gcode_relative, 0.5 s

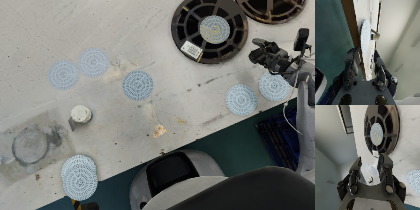R 399 -431 154, 86 18 -48, -47 -10 -88, 48. L 116 327 42, 98 -1 -21, 21 1 98, 36. Camera 233 4 859, 15 -6 -99, -39 -92 0

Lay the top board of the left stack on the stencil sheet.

T1 G91 G1 X0.1 Y0.2 Z0.2
T2 G91 G1 X23.3 Y-0.2 Z-18.3 A0.0 B-0.4 C-0.1 S35.1
